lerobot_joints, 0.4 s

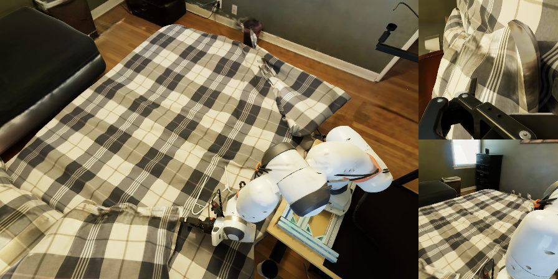R joints 57 55 1 -114 -144 113 81, 446 494 80, 89 38 -27, -24 -12 -96, 87. Camera 228 586 1203, 29 -41 -86, -81 -58 0
{"j1.pos": 57.4, "j2.pos": 55.5, "j3.pos": 1.2, "j4.pos": -114.5, "j5.pos": -143.5, "j6.pos": 112.8, "j7.pos": 80.9, "grip.pos": 99}

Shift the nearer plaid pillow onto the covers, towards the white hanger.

{"j1.pos": 60.4, "j2.pos": 44.0, "j3.pos": 2.6, "j4.pos": -127.6, "j5.pos": -139.5, "j6.pos": 110.0, "j7.pos": 81.5, "grip.pos": 99}
